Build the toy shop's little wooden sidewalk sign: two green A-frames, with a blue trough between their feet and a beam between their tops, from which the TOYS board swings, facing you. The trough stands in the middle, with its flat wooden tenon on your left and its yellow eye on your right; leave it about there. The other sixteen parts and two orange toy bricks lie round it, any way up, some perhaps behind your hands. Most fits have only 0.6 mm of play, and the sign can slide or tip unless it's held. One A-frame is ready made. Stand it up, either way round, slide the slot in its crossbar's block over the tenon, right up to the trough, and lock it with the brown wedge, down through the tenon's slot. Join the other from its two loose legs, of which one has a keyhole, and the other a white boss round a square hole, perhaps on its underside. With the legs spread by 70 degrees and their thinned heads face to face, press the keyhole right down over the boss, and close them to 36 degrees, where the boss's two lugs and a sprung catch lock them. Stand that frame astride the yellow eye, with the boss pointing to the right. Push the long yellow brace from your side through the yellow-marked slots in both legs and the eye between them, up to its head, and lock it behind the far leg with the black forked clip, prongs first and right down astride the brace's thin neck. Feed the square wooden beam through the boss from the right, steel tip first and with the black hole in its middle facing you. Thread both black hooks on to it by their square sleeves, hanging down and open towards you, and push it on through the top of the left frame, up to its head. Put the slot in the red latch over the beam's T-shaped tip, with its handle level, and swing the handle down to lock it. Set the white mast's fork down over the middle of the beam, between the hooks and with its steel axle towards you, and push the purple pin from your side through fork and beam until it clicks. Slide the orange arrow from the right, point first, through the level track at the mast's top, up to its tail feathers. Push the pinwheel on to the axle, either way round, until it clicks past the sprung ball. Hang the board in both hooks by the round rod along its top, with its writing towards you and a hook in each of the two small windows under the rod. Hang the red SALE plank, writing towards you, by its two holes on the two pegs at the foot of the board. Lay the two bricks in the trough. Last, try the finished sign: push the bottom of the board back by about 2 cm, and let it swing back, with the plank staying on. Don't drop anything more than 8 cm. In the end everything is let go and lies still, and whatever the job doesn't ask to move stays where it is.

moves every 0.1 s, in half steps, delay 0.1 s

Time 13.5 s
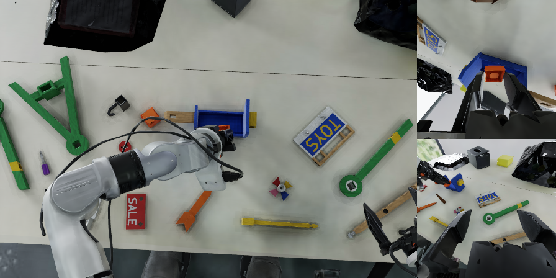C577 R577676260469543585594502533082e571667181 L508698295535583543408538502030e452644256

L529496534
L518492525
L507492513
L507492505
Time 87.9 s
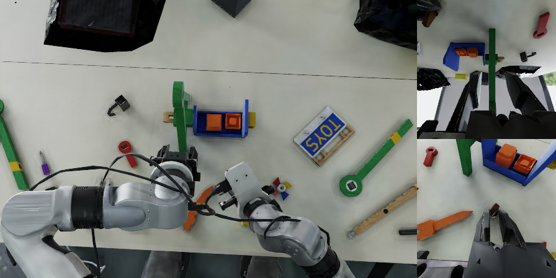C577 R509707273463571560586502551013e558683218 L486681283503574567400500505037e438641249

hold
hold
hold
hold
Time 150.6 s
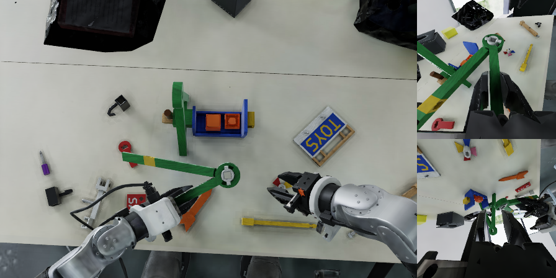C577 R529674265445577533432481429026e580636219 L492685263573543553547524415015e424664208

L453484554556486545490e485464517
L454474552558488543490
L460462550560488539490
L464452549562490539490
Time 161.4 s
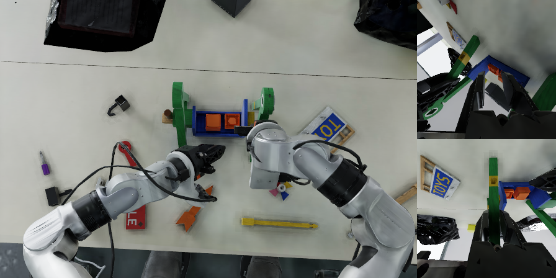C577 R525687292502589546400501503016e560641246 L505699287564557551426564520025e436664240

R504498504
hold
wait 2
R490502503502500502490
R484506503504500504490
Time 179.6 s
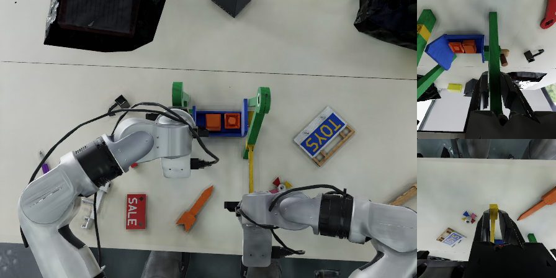C577 R522700251503600503400503502013e563638244 L487681297501588547400500502015e447634254

R496496500
R496498500
hold
hold
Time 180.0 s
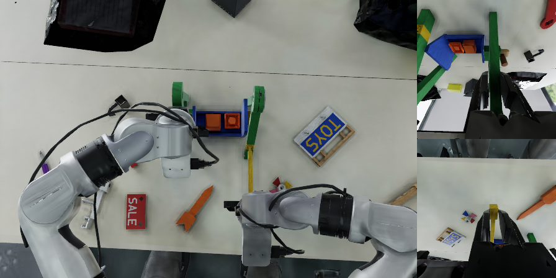C577 R521700251503600503400503502013e563638244 L487681297501588547400500502015e447634254

R499498506
R499498512
R499498514502500500490
R501500516
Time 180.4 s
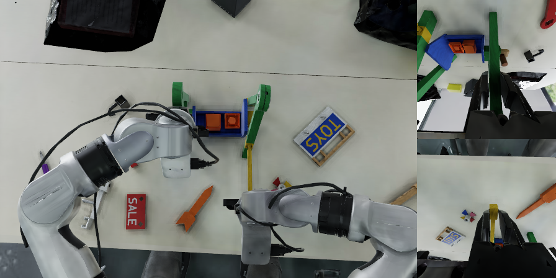C577 R521699252503600503400503502013e563638244 L487681297501588547400500502015e447634254

R501500516
R501500516
R499500516
R499500516
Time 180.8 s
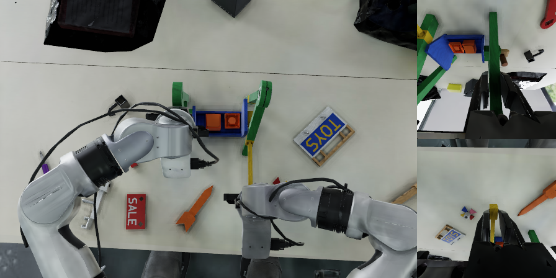C577 R521699255503600503400503502013e562638244 L487681297501588547400500502015e447634254

R499500514
R499498516
R499498516
R499498516
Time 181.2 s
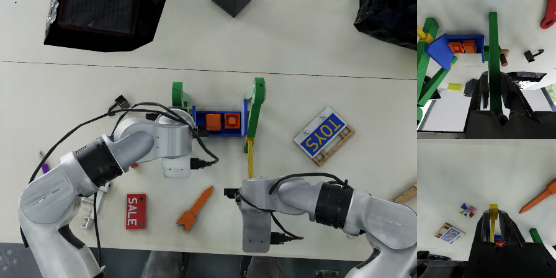C577 R522699257503600503400503502013e562638245 L487681297501588547400500502015e447634254

R499498514
R499498516
R499498516
R499498516
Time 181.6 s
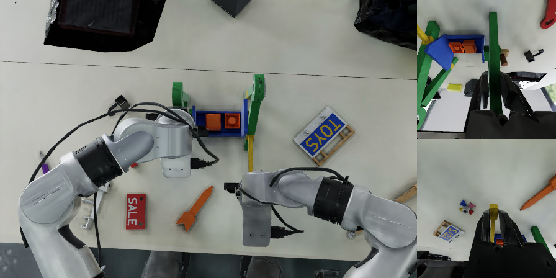C577 R522699260503600503400503502013e561638245 L487681297501588547400500502015e447634254

R500498518
R498498518
R498498518
R498496520
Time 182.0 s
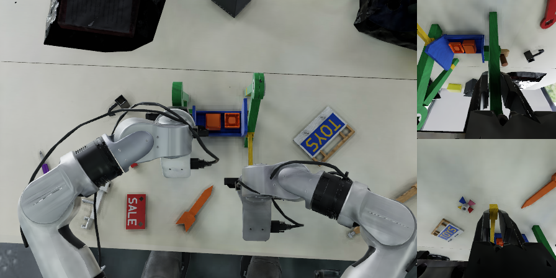C577 R522700262503600502400503501013e560638246 L487681298501588547400500502015e447634254

R500496520
R498496520
R498496522
R500496520
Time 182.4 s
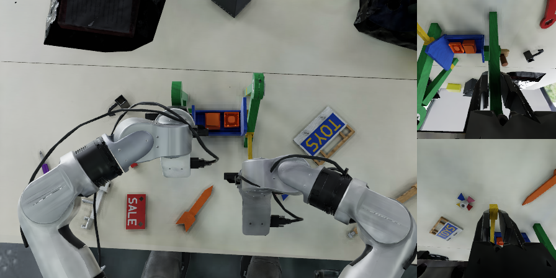C577 R522700264503600502400503501013e559638247 L486681298500588547400500501015e447634254

R502496520
R502496520
R502496520
R500496520
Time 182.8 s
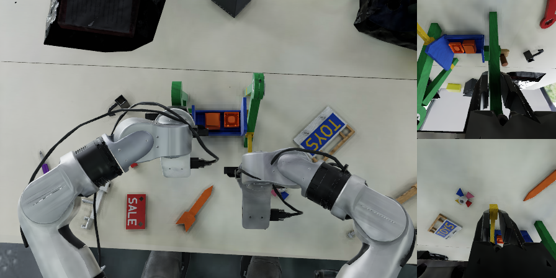C577 R522700267503600502400503501013e557638247 L486681298500588547400500501015e447634254

R500496520
R502496518
R502496518
R502496520
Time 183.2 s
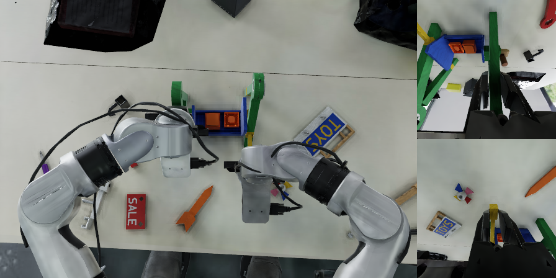C577 R522700269503600503400503501013e556638248 L486681298500588547400500501015e447634254

R502496520
R502496520
R502496520
R502496520
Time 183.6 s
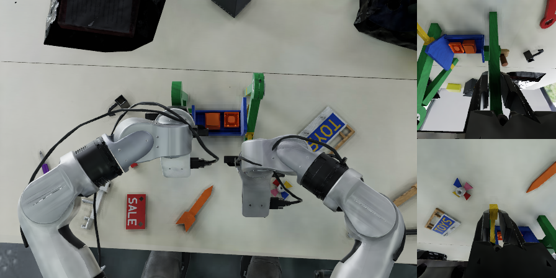C577 R522700272503600503400503501013e554639249 L486681298500588547400500501015e447634254

R502496520
R502496520
R504496518
R504496520
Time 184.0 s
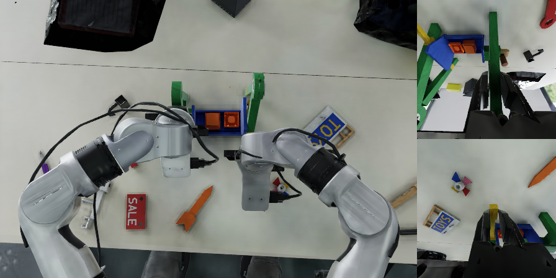C577 R522700275503600502400503502013e552639250 L486681298500588547400500501015e447634254

R504496520
R504498520
R504498520
R504496520
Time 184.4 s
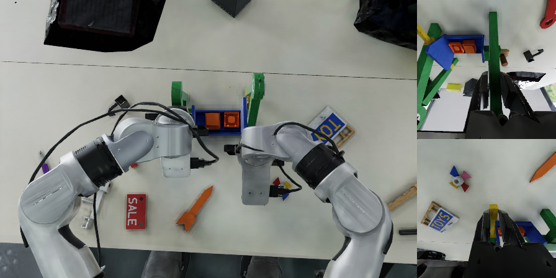C577 R522700277503600503400503502013e550640250 L486681298500588547400500501015e447634254

R504496518
R504496518
R504498520
R505498516
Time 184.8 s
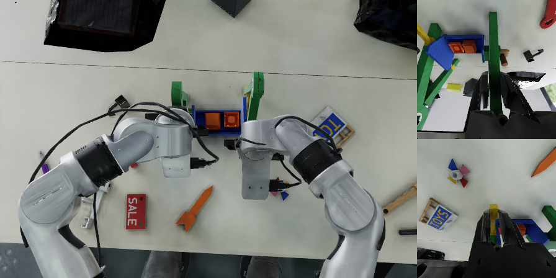C577 R522700280503600502400503502013e548640251 L486681298500588547400500501015e447634254

R505498510
R505498506
R504498504
R504496504
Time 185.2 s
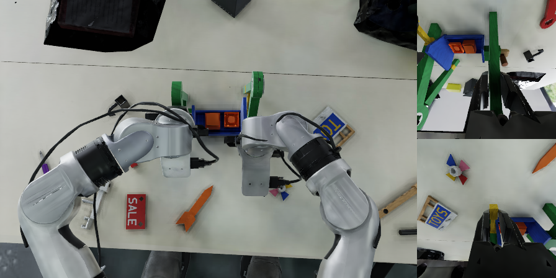C577 R522700281502600503400502502013e547640251 L486681298500588547400500501015e447634254

R504498504
R504498504
R502498504
R502498504
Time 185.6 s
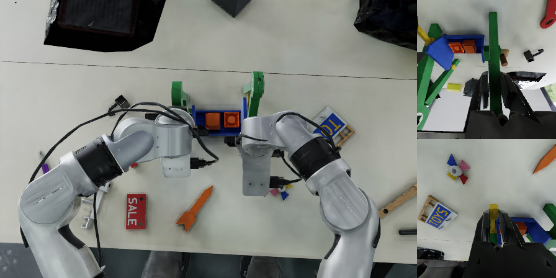C577 R522700281503600503400503501013e547640251 L487681298500588547400500501015e447634254

R502498502
hold
hold
L500500500500500500524
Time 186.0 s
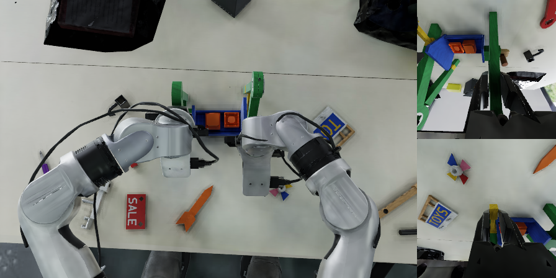C577 R522700281503600503400503501013e547640251 L487681298500588547400500501015e447634254

L500500500500500500524
L500500500500500500519
hold
hold
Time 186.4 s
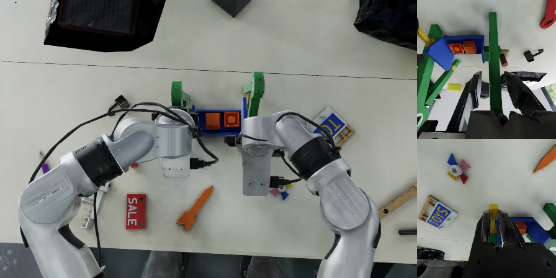C577 R522699281503600503400503501013e547640251 L487681298500588547400499502037e447634254

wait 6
R500500500500500500524
R500500500500500500524
R498502498498500502519
R498504496
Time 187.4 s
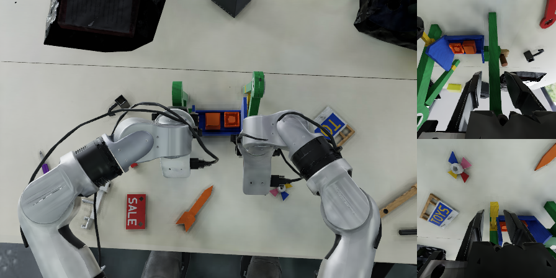C577 R522699282503600504400503502035e547640251 L487681298500588547400500502037e447634254

R498504496
R498504496
R498502496
hold
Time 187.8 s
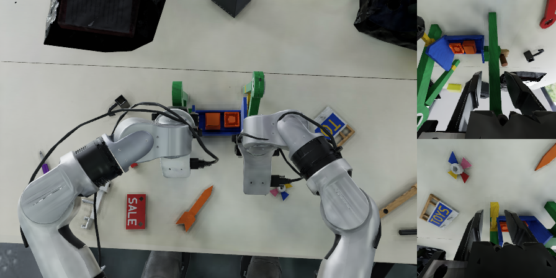C577 R523699282503600503400503502036e547640251 L487681298500588547400500502037e447634254

hold
hold
hold
R500480498 L501486484
R500458496 L499474468
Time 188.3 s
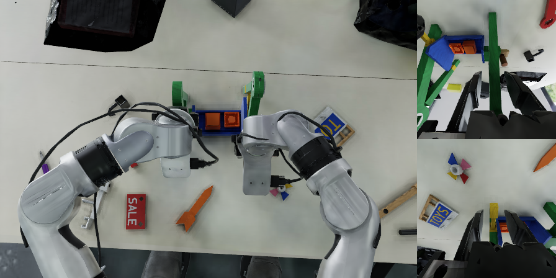C577 R522699281502600503400502502036e547640251 L487681297500588547400499502037e447633253

R500462498 L500462456
R496480498 L500460454
R498496498 L500476458500502500462
L497492464502506500462
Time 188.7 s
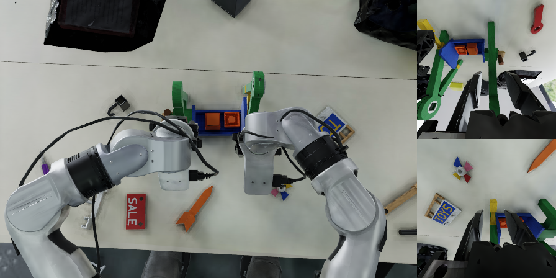C577 R522694281502600503400502502036e548637251 L486675291500588547400499502030e444631251

L504538476508516501476
L507576483512524503495e488530499
L532598481518532498500e499548508
L554598477519538492500
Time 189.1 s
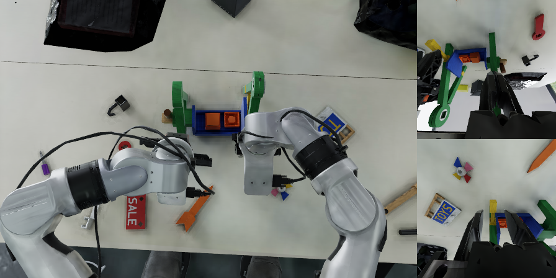C577 R522694281502600503400502502036e548637251 L488682286505586550401499512000e442635250

L581584461522540480500
L592568452525538470500
R500478500504500500500 L607536442528532455500
R498458500506500499500 L617512438529524445500
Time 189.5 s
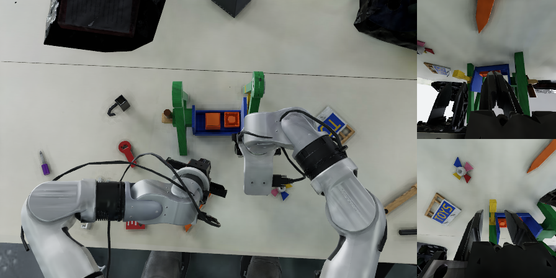C577 R522694281503600503400503502036e548636251 L501698278527579556406508534000e444647252

R494438523528498498500 L607488457523514446500
R490432545548498496500 L592478478518506452500
R493426557560500495500 L555486513512502473500
R493424555558502499500 L533504533507500487500
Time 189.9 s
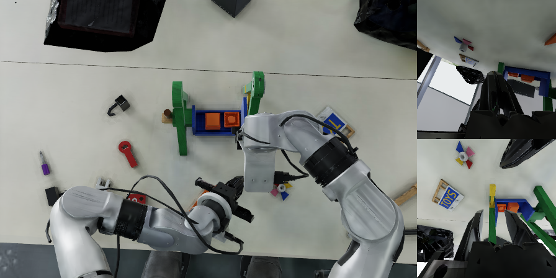C577 R522683286504597522400504502036e551630249 L519697271553560561415530544000e449659252

R496442541542502500500 L511510533
R496462526528502502500 L508508521
R497484514514500501500 L503504508
R499492508506500499500
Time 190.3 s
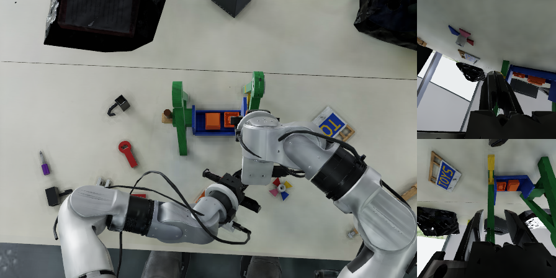C577 R521674292505590543400503504036e554626247 L522699276554557562416532544000e452660252

R499496506 L504500496
R500498504 L504500496
R502498504 L502500496
hold
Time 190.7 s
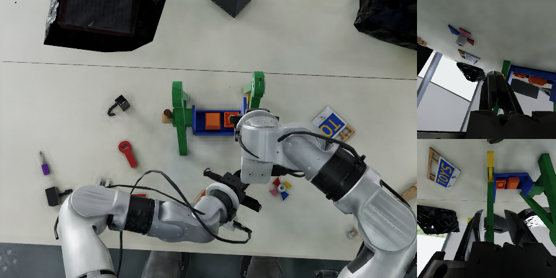C577 R521674292504589544400503503036e554626247 L522699276554557562416532544000e452660252

hold
R503506512504500502500
R506514522508500501500
R506522526508498501500
R506524528506500499500
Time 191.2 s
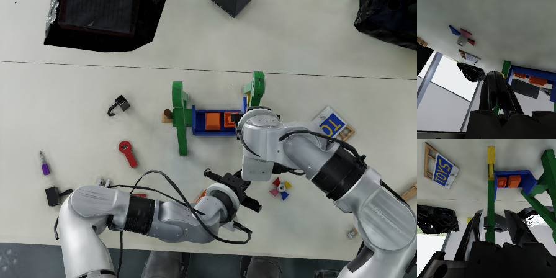C577 R521675294504588547400502503036e554627247 L522699275555557562416532544000e452660252

R506528522
R506528518
R505524514
R505516508
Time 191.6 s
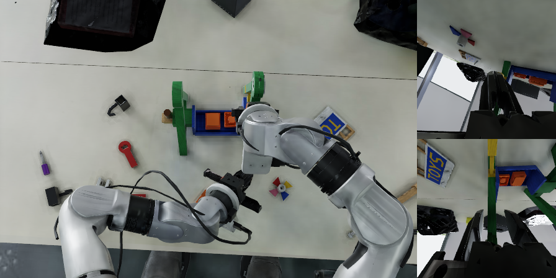C577 R521679298503587549400502503036e553629248 L522699275555557562416532544000e452660252

R505514506
R503516506
R503518508
R503520508
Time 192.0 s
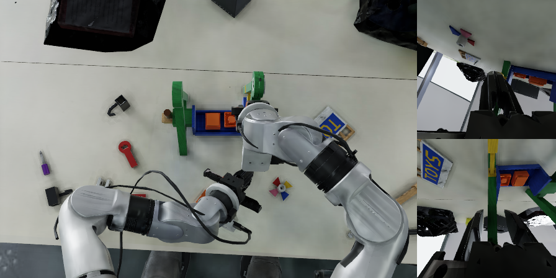C577 R521681299503587549400502503036e552631249 L522699275554557562416532544000e452660252

R505516506
R504510504
R504506500
R502506500
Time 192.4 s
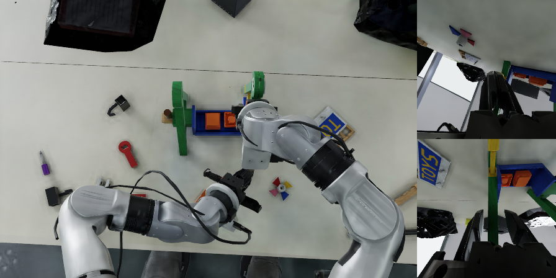C577 R522683300503587549400502503036e551632249 L522699275554557562416532544000e452660252

R502506498
R502506498
hold
hold
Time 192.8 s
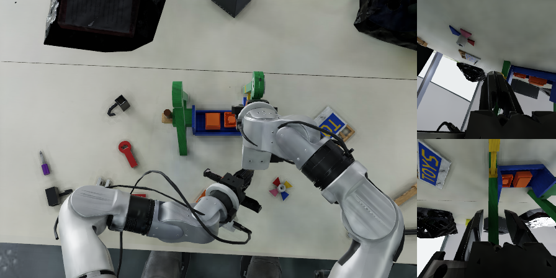C577 R522683300504587548400502503036e551632249 L522699275554557562416532544000e452660252

R500500500500498500463
R500500500500498500463
R500500500500500500478
R500500500500500500485
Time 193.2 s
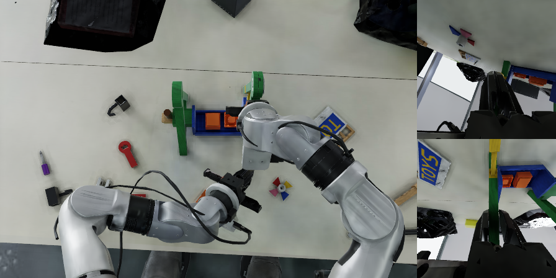C577 R522683300503587548400503503016e551632249 L522699275554557562416532544000e452660252

R500500500500500500485
R500500500500500500485
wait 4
R499500494
R499500488
R499500484
R498500482
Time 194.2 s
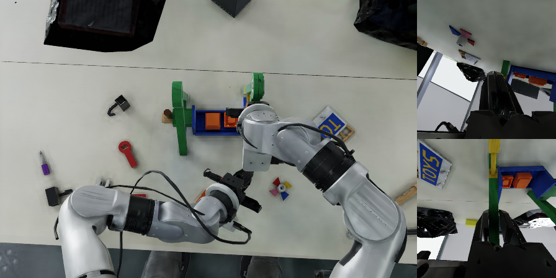C577 R522683299504587549400503503016e552632249 L522699275554557562416532544000e452660252

R498500480
R498500480
R499500486
R497500492
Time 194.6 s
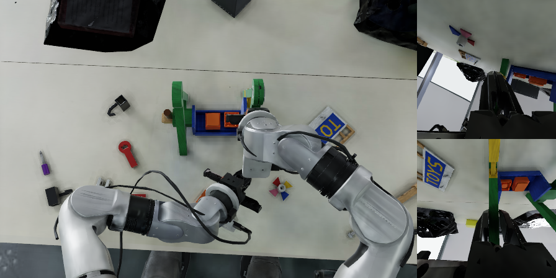C577 R522683297504587549400503503016e554631248 L522699275554557562416532544000e452660252

R498500496 L501500506
L501500512
L502500518
L500498522
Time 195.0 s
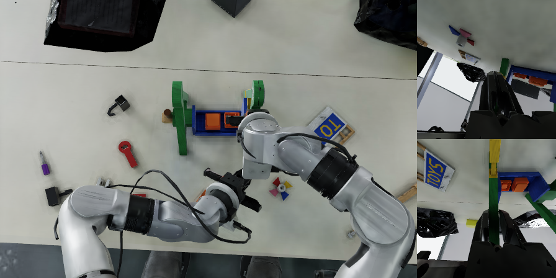C577 R522683296504587549400503503016e554631248 L522699276555557562416532544000e452660252

L500496522
L500498520
L500498520
L500498522
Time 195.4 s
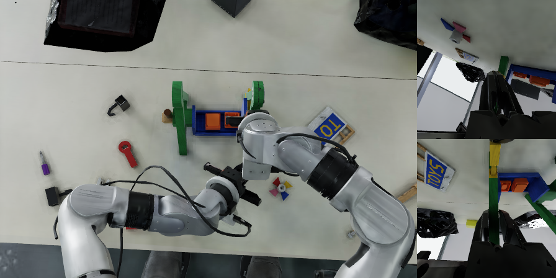C577 R522683296504587549400503503016e555632248 L522699279555557561416532544000e452659253

L500496518
L501496512
L501496506
L501496506
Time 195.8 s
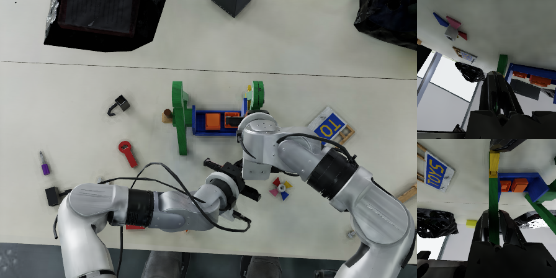C577 R522683296504587549400503503016e555632248 L522699281554557561416532544000e452659253

L503496506
L503496506
L500496504
hold
hold
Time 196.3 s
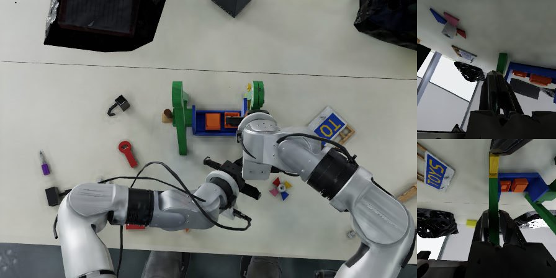C577 R522683296504587549400503503016e555632248 L522699281554557562416532544000e452658253

hold
L502500502
L501500506
L501500506
L500500504
L498500504
hold
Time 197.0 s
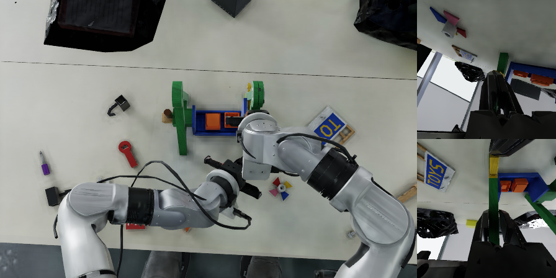C577 R522683296504587549400503503016e555632248 L522699282555557561417532545000e452658253

hold
hold
R500500500500500500524
R500500500500500500524
R500500500500500500519
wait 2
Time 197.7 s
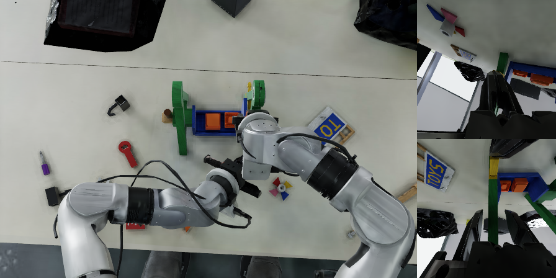C577 R522683296504587549400503503038e555632248 L522698282554557562416532544000e452658253

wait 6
L501494488
L500488478
L502484472
L501484470
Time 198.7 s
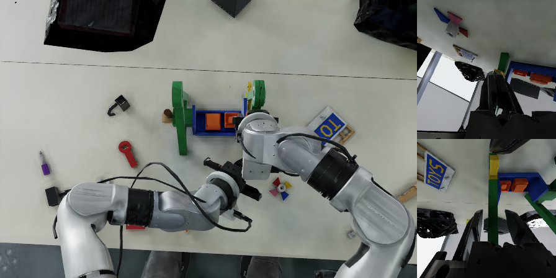C577 R522683296504587549400503503038e555632248 L522697280554557562416532544000e452658253

L502488480
L501494490
R499482488
R500462478
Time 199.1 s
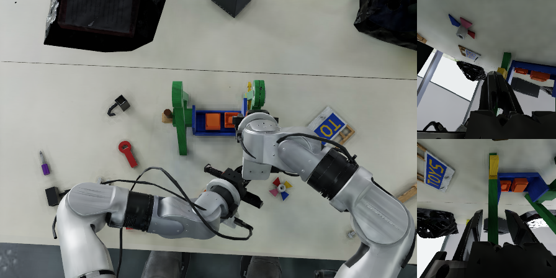C577 R522683296504587549400503503038e555631247 L522695277554557562416532544000e452658253

R497448470
R495446468
R490450473499502512490
R486454477498504524490
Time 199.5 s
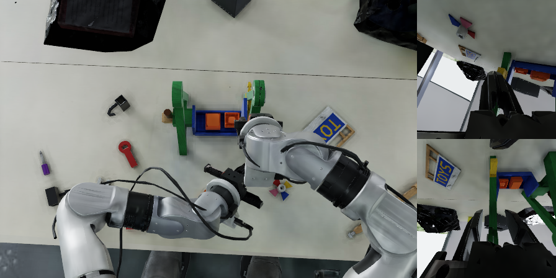C577 R522675292503587549400502503037e558627245 L522695277554557562416532544000e452658253

R481456488498508546494
R476452496499510560500
R474444504504512568500
R474438506506512570500
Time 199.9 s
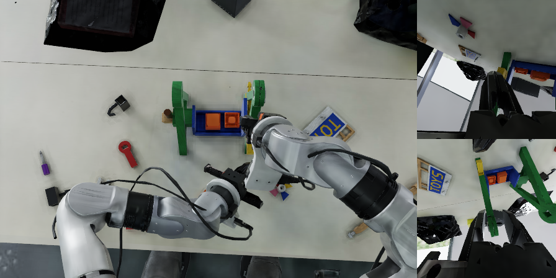C577 R520667290484586549403476510029e564627241 L522695277554557562416532544000e452658253

R480428506508512570500e540520470
R485420507510510571500e537522469
R486410505514510571500
R490402505518510571500
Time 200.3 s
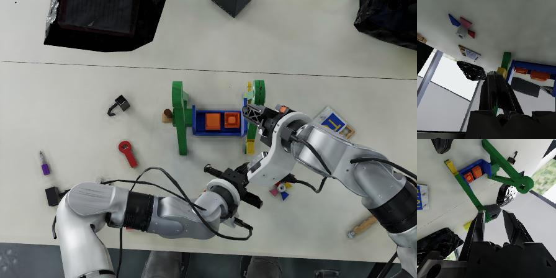C577 R517656291455571555422439516029e570630235 L522695277554557562416532544000e452658253

R490406497516506571500
R487410493514504571500
R481424488510500571500
R477434484508498574500
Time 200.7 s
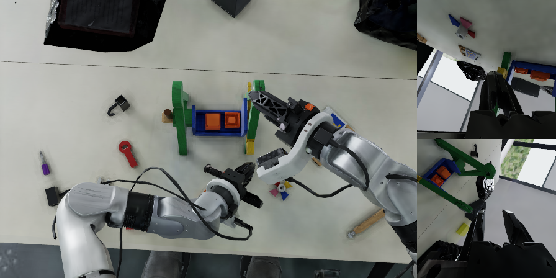C577 R516642291435542563455412513029e575631229 L522695277554557562416532544000e452658253

R472454482502496574500
R470464483498494572500
R477478484494496573500e506544497
R483486487490498571500e504550500
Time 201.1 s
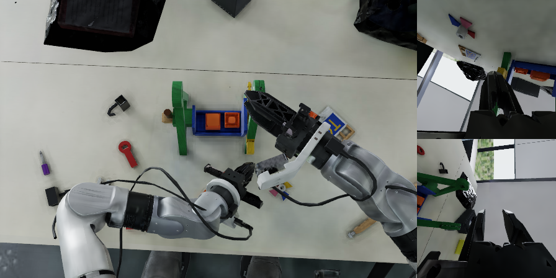C577 R511635289422511562496401513029e578636226 L522695277554557562416532544000e452658253

R499488494490506571500
R512484497492510569500
R535496505490518567500
R549502510490522567500
